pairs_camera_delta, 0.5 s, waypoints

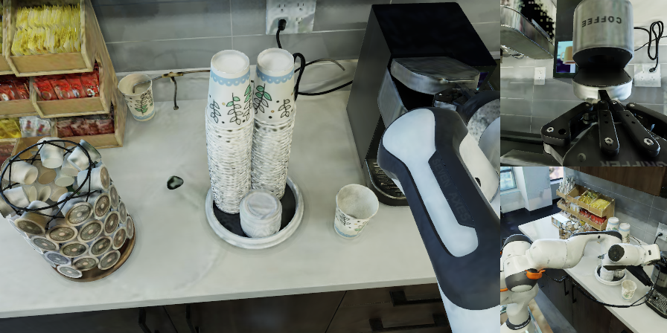R 354 -127 689, 13 -45 88, -99 -9 10, 1. Camera 850, -1 -60 -80

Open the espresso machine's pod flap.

position x=-2 y=+24 z=+30 rotation rx=-2.5 ry=+0.1 rz=+2.6 grip=-1
